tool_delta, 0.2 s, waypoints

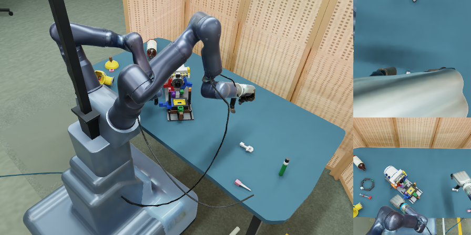R 269 793 904, -15 98 10, 56 0 83, 56, tips -13 84 130, -27 130 150, -30 77 98, -43 78 81, -58 81 72. L -92 950 1094, 18 98 -5, -7 6 100, 0, tips -5 95 105, 15 102 142, 17 78 90, 32 83 76, 51 85 69. Camera 994, 1 69 72, 100 -1 0

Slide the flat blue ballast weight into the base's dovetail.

R500500500500500500504t500500500i500499500r500500500 L501500503500500500500i500500500
